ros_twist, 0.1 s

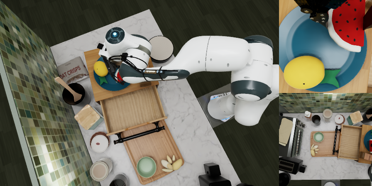R 502 -407 201, -1 2 -100, 0 100 2, 69. Camera 551 -66 1127, -9 -21 -97, -92 39 1

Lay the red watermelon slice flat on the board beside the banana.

twist: {linear: {x: -0.012, y: 0.142, z: -0.001}, angular: {x: -0.02, y: 0.00, z: -0.02}}
gripper: {position: 0.029}
